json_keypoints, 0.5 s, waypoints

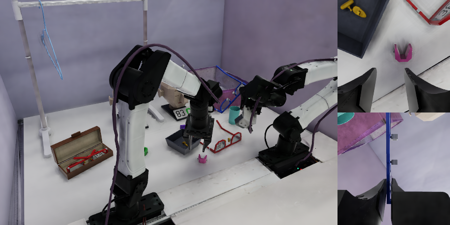R 189 -235 210, 89 0 -45, 26 82 51, 4. L 130 -5 66, 24 -23 -94, -65 -76 2, 43. Camera -466 417 610, 78 -39 -49, -45 -89 1
{"right": {"points": [82.1, -234.4, 264.1, 185.8, -244.9, 203.4, 192.2, -224.8, 215.9]}, "left": {"points": [101.8, 23.0, 179.2, 110.0, -28.5, 66.7, 151.0, 19.2, 65.4]}}

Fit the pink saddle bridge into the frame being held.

{"right": {"points": [82.1, -234.3, 264.0, 186.3, -242.9, 204.3, 191.6, -226.5, 214.5]}, "left": {"points": [90.5, 6.5, 185.7, 100.8, -41.1, 71.5, 140.6, 8.8, 72.2]}}
